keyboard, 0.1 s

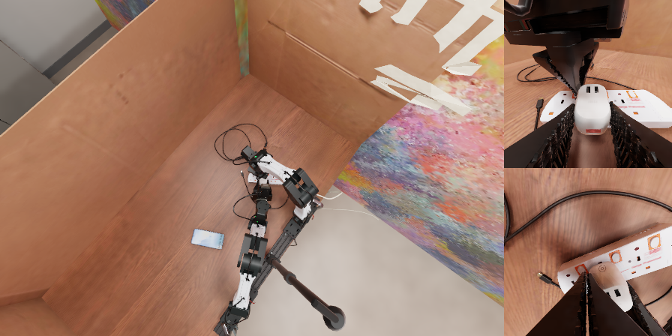R 45 1262 341, 3 100 3, 89 -1 -45, 0. L 65 1269 293, 6 23 97, 100 2 -6, 44. Camera 1314, 1 96 28, 100 -1 0

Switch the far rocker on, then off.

R> k1 q1 j1 L> x18
